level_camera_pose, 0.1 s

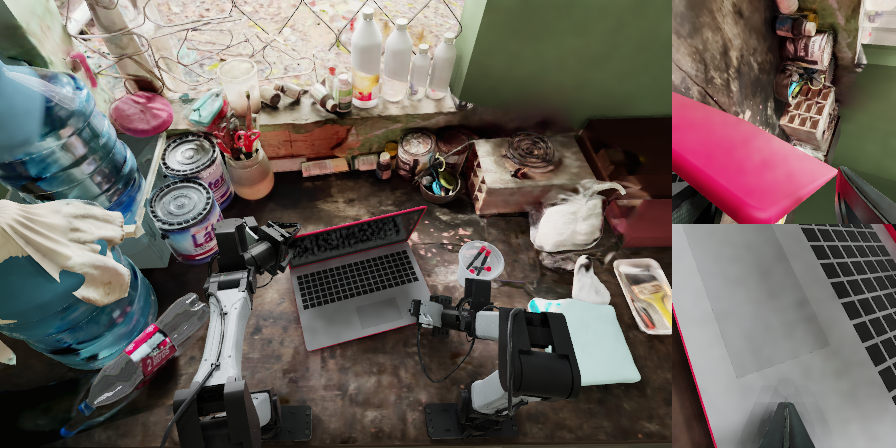R 181 958 375, -72 58 38, 15 -40 90, 0. L -120 741 473, 57 43 70, 25 -90 35, 60. Camera 984, -2 82 57, 100 3 0
R545739344428558538515460590000 L470685368557543570525410535060

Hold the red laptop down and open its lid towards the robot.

R548746341436568536515465592000 L467683380556540572524408533060
